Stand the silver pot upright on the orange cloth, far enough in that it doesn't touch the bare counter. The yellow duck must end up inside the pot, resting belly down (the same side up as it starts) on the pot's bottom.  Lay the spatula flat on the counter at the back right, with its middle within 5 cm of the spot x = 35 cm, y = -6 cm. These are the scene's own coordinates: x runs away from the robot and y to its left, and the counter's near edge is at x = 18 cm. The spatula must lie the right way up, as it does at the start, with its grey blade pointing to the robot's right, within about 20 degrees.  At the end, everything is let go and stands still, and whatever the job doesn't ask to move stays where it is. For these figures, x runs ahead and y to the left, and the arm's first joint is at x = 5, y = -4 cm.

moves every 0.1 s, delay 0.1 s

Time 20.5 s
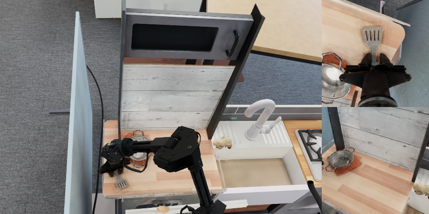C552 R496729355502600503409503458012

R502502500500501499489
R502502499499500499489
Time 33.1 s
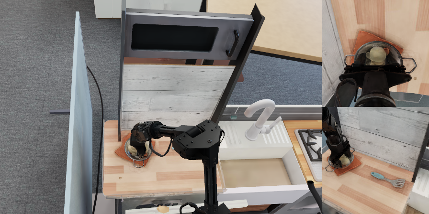C552 R515724376500599516505516401045

R500463494499500499505
R499451493
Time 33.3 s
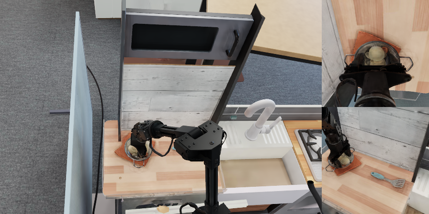C552 R515719374502599514505513401049

R497450494
R497453495
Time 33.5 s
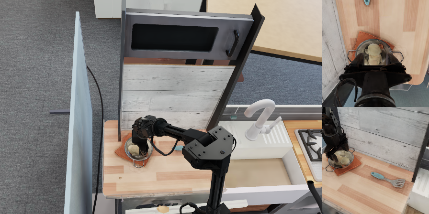C552 R516710372503599513506512401049

R497464497
R497474498
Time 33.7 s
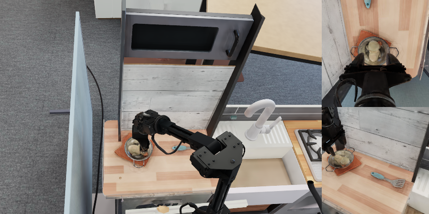C552 R516703371502599514506513401049

R497487499
R498494500
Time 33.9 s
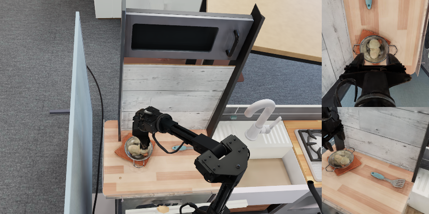C552 R515700371502599514506514401049

R499497500
R498497500
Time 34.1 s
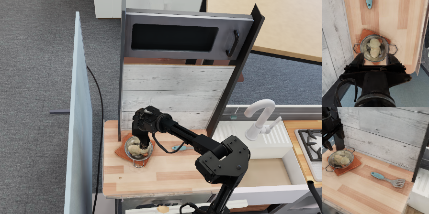C552 R515700371502599514506514401049

R498497500
R498497500
R499497501
hold
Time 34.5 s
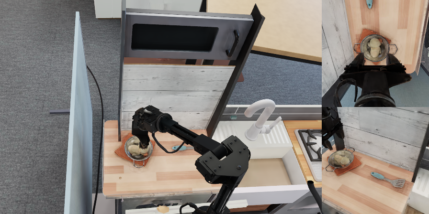C552 R515700371502599514506514401049

hold
hold
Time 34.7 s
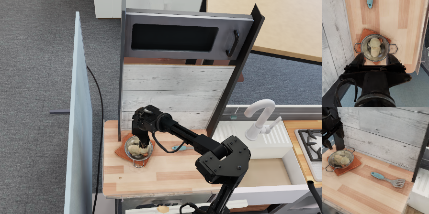C552 R515699371502599514506514401049

hold
hold
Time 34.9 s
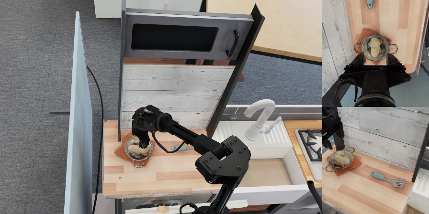C552 R515699371502599514506514401049

hold
hold
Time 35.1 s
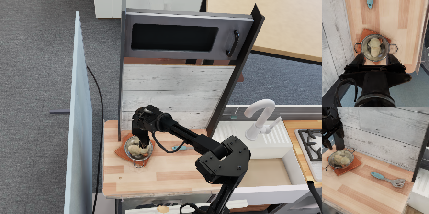C552 R515699371502599514506514401049

hold
hold
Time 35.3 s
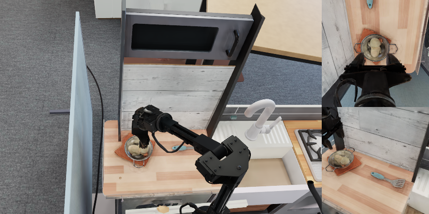C552 R515699371502599514506514401049

hold
hold
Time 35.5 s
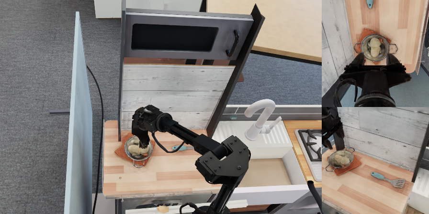C552 R515699371502599514506514401049

hold
hold
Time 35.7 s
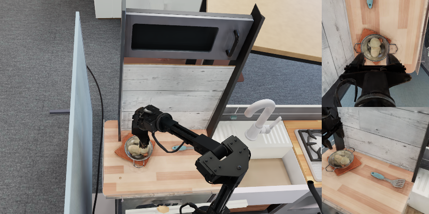C552 R515699371502599514506514401049

done
